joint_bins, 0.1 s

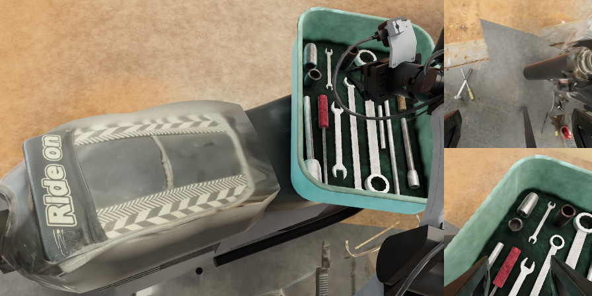R joints -31 106 113 -56 -30 -30, 447 -477 166, 74 14 -65, 18 -98 0, 56. L joints 13 78 98 -83 5 13, 280 358 168, 46 1 -89, -1 -100 -2, 98. Camera 60 -7 752, 42 -24 -88, -26 -96 13

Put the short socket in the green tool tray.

128 121 125 121 137 134 161 128 128 128 128 128 128 255
